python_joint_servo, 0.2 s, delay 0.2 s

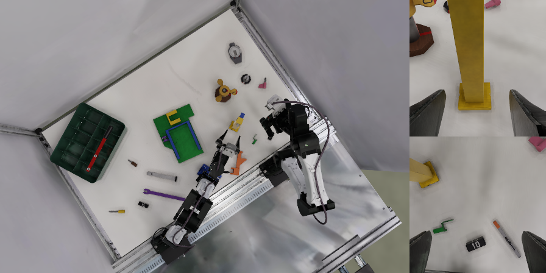R joints -20 46 57 -63 -17 -20, 190 -335 219, 66 6 -74, 10 -100 0, 85. L joints -67 125 50 72 -6 -1, 224 -182 86, 48 -88 -4, -88 -48 1, 57. Camera 205 -15 1425, 6 -4 -100, -56 -83 0
right.servo_j([-0.352, 0.811, 1.003, -1.093, -0.298, -0.351])
right.gripper.move(0.085)
left.servo_j([-1.169, 2.176, 0.875, 1.248, -0.097, -0.020])
left.gripper.move(0.057)

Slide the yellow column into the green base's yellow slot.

right.servo_j([-0.352, 0.812, 1.005, -1.093, -0.298, -0.351])
left.servo_j([-1.166, 2.181, 0.888, 1.258, -0.097, -0.018])
